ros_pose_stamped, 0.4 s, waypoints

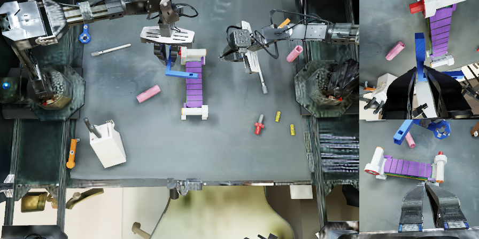R 69 -100 150, -6 76 -64, 99 15 9, 0. L 53 64 156, -38 -6 -92, -18 -97 14, 11. Camera -291 28 1039, 18 1 -98, -1 -100 -1
right_pose: {position: {x: 0.0689, y: -0.0999, z: 0.1503}, orientation: {x: -0.577, y: -0.699, z: -0.304, w: 0.293}}
right_gripper: {position: 0.0000}
left_pose: {position: {x: 0.0530, y: 0.0639, z: 0.1564}, orientation: {x: 0.975, y: -0.105, z: -0.191, w: 0.053}}
left_gripper: {position: 0.0115}

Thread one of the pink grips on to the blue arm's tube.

right_pose: {position: {x: 0.1074, y: -0.1023, z: 0.0978}, orientation: {x: -0.541, y: -0.758, z: -0.241, w: 0.275}}
left_pose: {position: {x: 0.0812, y: 0.0815, z: 0.0996}, orientation: {x: 0.989, y: -0.034, z: -0.144, w: 0.014}}
left_gripper: {position: 0.0000}
